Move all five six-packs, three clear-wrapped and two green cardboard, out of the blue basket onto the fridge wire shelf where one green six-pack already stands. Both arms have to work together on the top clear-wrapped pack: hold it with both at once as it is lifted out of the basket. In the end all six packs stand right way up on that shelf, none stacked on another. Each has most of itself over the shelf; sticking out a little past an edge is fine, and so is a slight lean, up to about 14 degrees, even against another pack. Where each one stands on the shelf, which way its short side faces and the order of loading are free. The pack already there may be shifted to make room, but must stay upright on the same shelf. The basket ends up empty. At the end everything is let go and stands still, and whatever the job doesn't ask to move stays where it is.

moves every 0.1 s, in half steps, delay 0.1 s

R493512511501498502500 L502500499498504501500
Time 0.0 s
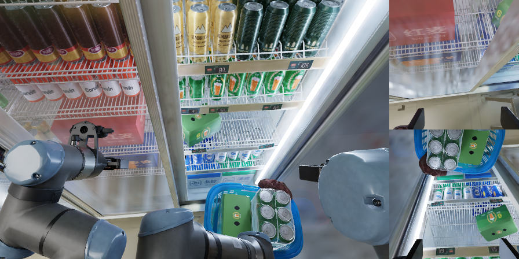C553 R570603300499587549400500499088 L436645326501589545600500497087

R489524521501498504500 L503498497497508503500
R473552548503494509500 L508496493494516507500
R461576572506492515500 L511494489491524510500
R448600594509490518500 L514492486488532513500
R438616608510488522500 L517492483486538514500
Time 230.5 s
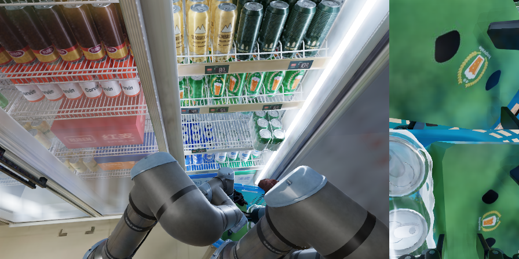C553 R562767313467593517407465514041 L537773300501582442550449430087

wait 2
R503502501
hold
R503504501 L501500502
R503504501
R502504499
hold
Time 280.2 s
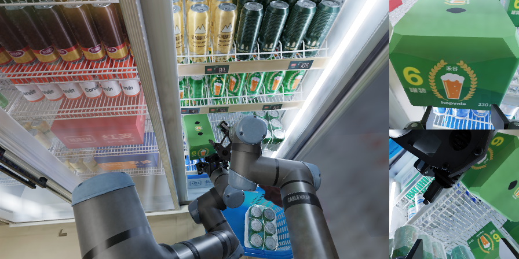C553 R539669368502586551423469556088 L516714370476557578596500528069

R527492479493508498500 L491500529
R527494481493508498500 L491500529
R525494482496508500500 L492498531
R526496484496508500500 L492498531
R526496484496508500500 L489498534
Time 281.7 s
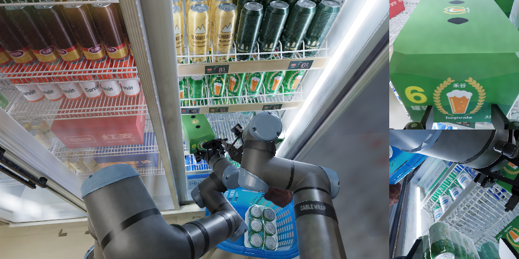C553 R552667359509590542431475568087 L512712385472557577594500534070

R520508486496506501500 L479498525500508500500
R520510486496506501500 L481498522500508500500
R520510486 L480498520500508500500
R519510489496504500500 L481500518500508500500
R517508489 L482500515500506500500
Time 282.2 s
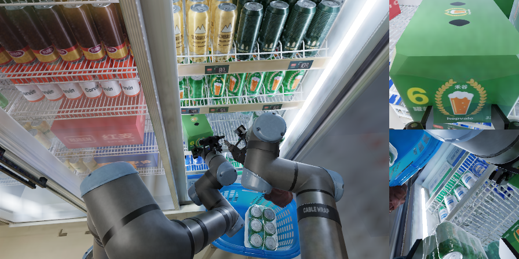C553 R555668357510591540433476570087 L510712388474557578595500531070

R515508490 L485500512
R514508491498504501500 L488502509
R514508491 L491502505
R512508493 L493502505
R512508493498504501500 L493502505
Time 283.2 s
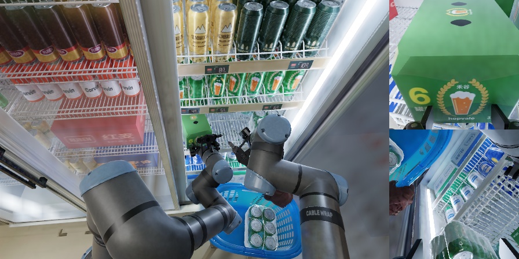C553 R558669354511592538435477573087 L508712390476557579596501529070

R507506495 L494500502499502498500
R507506495 L494500502
R507506495 L494500502
R507506495 L496500501
R507506495498502501500 L496500501
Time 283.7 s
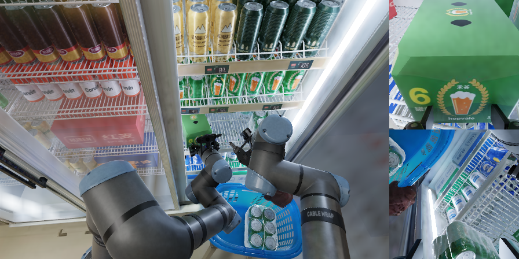C553 R560670354511592538436478573087 L508712391477557579596500528070

R507506495 L496500501
R507506495 L496500501
R507506495 L496500501
R506506498 L496500501
R504506499 L496500501
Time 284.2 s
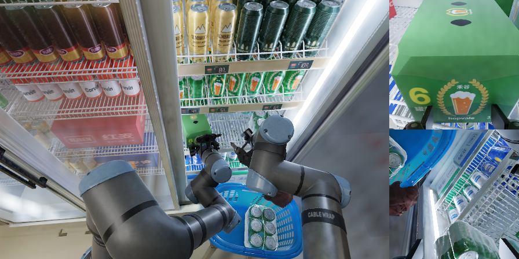C553 R560670353511592537436478574087 L508712391477557579596500528070

R502504499 L496500501
L496500501
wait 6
R509506495498504501500 L501500485
R519510487496508501500 L505500468
R538522471494518502500 L516496428492504501500
R559532457491526505500 L527490394483508500500
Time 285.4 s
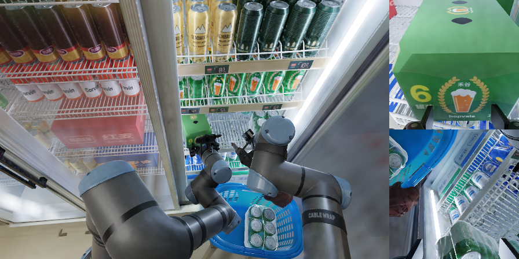C553 R562671353511592536437478575087 L508712389477557579596500528070

R570538448491530505500 L534482368468516499500
R577542444489532506500 L539476351455524500500
R573542445491532505500 L540472349445532497500
R570542446491530505500 L540468351439538497500
R562540449493528505500 L541466357438542495518
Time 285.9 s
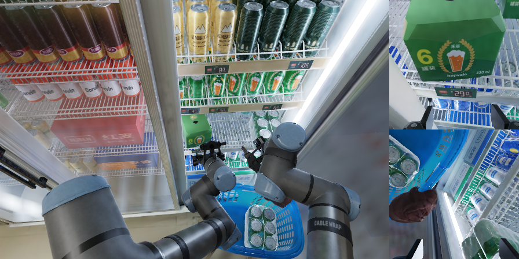C553 R572677346514594530450480584087 L513709371484570570598504519070

R559540452493526505500 L540466361436546494518
R555540454495524504500 L542464367438548489518
R554540456495524504500 L543464369438550487517
R552540457495522504500 L542466373441552484500
R551542460497522503500 L545466374442552481500
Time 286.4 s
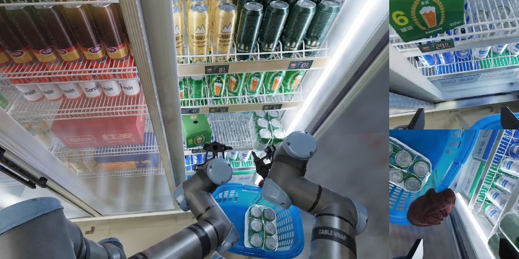C553 R580683339515596525462482591087 L520705351500589545600503494087

R550544458497520503500 L546468376445554478500
R550546458497520503500 L548470377446556475500
R550550458497520503500 L551472379449556472500
R549554458498520505500 L553476380450558469500
R550562456498520505500 L559480382453558466500
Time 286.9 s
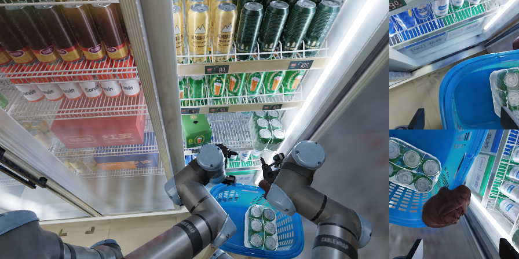C553 R588690332516596522472483595087 L527701332518597514594487467087

R549566454500520504500 L561486383454558464500
R550578450500520504500 L566496386456558461500
R551590447500520506500 L571508388457556458500
R551608443502518506500 L577530397461554457500
R550624439503518507500 L582548405462552456500
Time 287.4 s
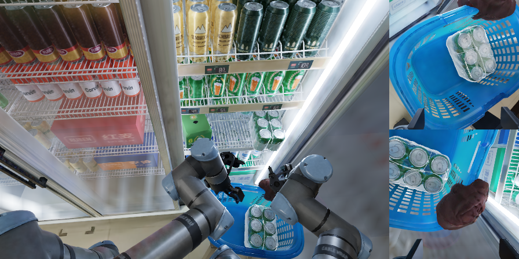C553 R596701325516597520483483597087 L537700315535592483576461448087

R545642438505516507500 L583574424468546459500
R539654439505514507500 L583594441471542462500
R531656446504512505500 L574612464477532468500
R523656453503510503500 L566622482482526475500
R513646467503506503500 L552626502489516483500
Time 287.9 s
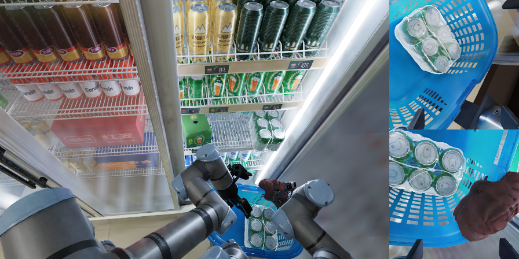C553 R603722317514597521491481598087 L549712304546579459552439441087

R507638478 L540626517493510488500
R504630488 L532624529497506493500
R502624493 L528620534
R500618496 L525616538
R499614496 L523612538
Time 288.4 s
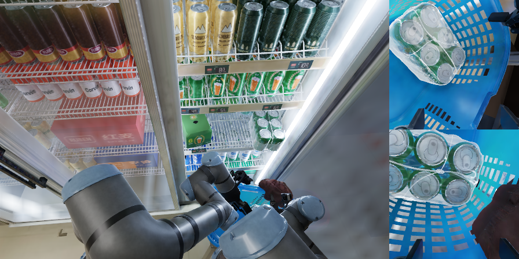C553 R604743314513597521493479598087 L555731306547574453545434440087

R497596499 L517594534
R497578499 L514578527
R497552499 L509552518
R499532498 L504530511
R500518500 L503516507
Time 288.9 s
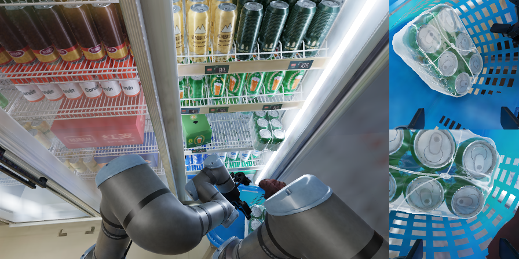C553 R604756313513597522493479598087 L558744311547574453545434440087

R500508500 L501506504
R500504500
hold
hold
hold
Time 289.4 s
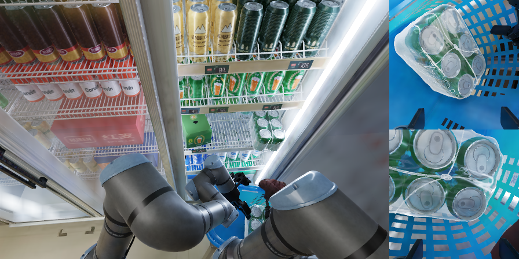C553 R604758313513597522493479598087 L558746311548574453545433440087

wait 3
R500510500
R502520499499500498500
R503532501
R502540499
R502544499499500496500
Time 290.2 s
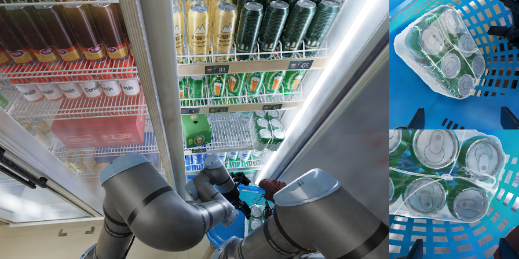C553 R604760313514597521493479598087 L558746311548574453544433440087

R500538500
R500540500 L498500501
R501542502
R503534501
R503532501
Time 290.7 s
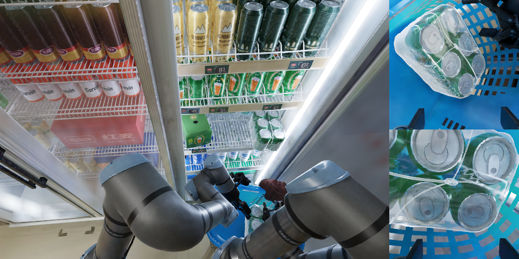C553 R604766313515597521493480598087 L558746311548574453544433440087

R503530501
R501530502
R501532502 L498500501
R499526503 L498502501
R498520501 L496502501
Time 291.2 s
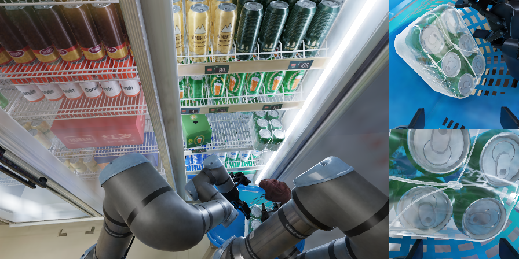C553 R604771313515597521493480598087 L558746311548574453544433440087

R493512503
R488508502500498500500 L496502500
R478504504501492504500 L496502500
R468502506505486507500 L496502500
R459500505506478511500 L496502500
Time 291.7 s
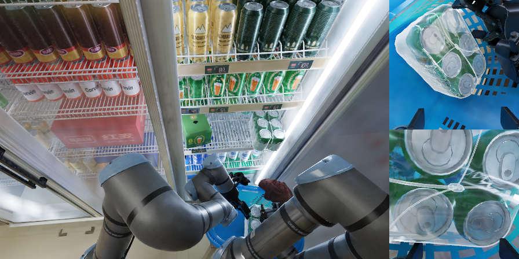C553 R603772314515597521492480598087 L557746311548574453544433440087

R455498504507474512500 L494502500
R453496505507472512500 L494502500
R453496505507470514500 L494500500
R451496505507470514500 L492500501
R450496504507470514500 L492500501
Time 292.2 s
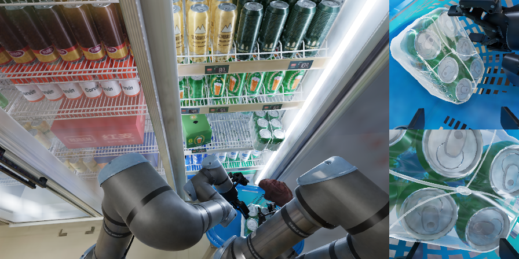C553 R597772314506597525481476595087 L556746311548574453544433440087

R450496504507470514500 L490502502
R450496504507470514500 L490502502
R450496504507470514500 L490502502
R450496504508470516500 L489500500
R455496504507472514500 L489498500
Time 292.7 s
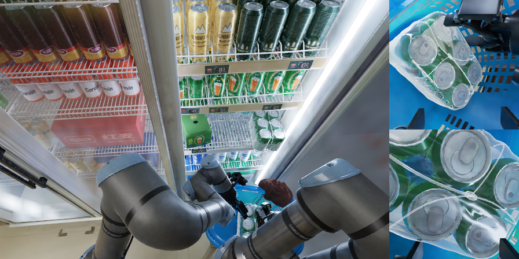C553 R590772315495596529468471590088 L555746312548574453544433440087

R459496505507474512500 L490498502
R471498502505482509500 L492496501
R484502502503488507500 L492496501
R491504499505484507500 L491500499
R494508496508480510500 L490502497
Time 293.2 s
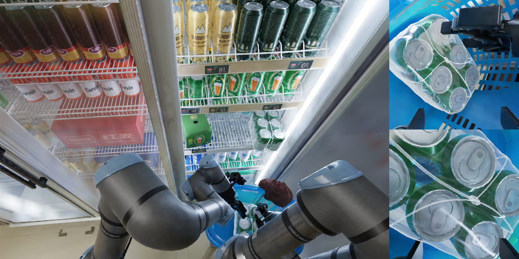C553 R585771315486594531460466585088 L553746312548574453544433440087

R494508496512474510500 L491514493
R492510496516470513500 L493524488
R492510495516466513500 L494532483502500499500
R492506496513472512500 L494532483
R492506496512476510500 L495534481
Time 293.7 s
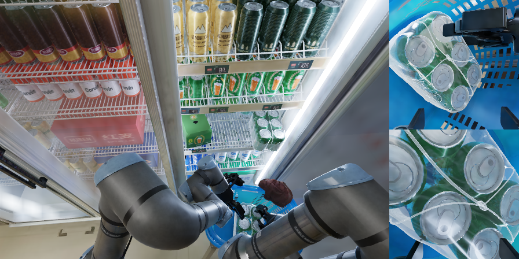C553 R583773314476591533451459577088 L552748311548574453544433440087

R493504498510478509500 L495538481502500499500
R493506498510480509500 L496540478
R493506498510480509500 L496540478504500499500
R495506498508486505500 L498542477
R496504500506490504500 L498544477
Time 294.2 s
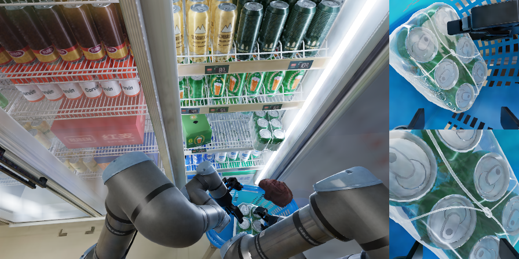C553 R582774314467588535445452568088 L551753308549574454544434439087

R496504500503494503500 L497546475504502499500
R496504501 L498544477
R498504501 L502544476
R498502501 L504544477
L507544478
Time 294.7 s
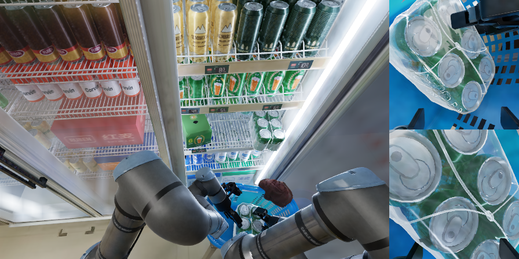C553 R581774314465587535443450566088 L551759305549575455543435438087

R498502501 L506538481
L512536485
L515532488
L516530492
L519526493
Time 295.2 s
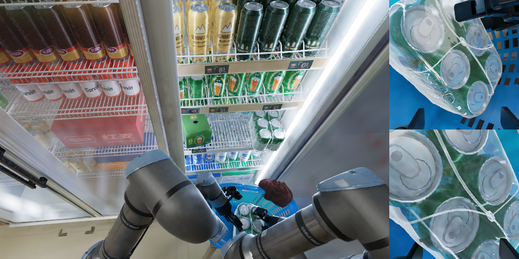C553 R581774314465587535443450565088 L552765303549575455543435438087

L519524495
L519522495
L518520496
L514516497
L512514498
